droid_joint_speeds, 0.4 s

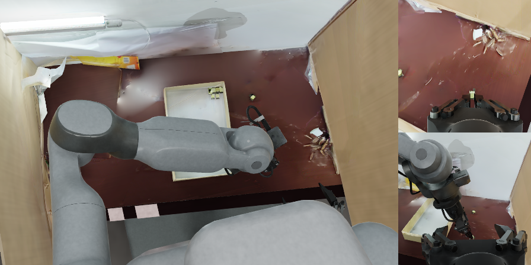R joints 9 -70 -146 140 6 29 10, 125 -219 222, 85 13 -51, 14 -99 -2, 89. L joints -6 -91 86 -93 -104 42 -38, 244 -204 36, 5 -32 -95, -96 -29 5, 9. Camera 123 16 1340, 16 -4 -99, -23 -97 0

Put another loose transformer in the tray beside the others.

[0.00, 0.00, 0.00, 0.00, 0.00, 0.00, 0.00, 0.00, -0.72, -0.04, 0.34, -0.21, 0.37, -0.01, 0.84, 0.96]
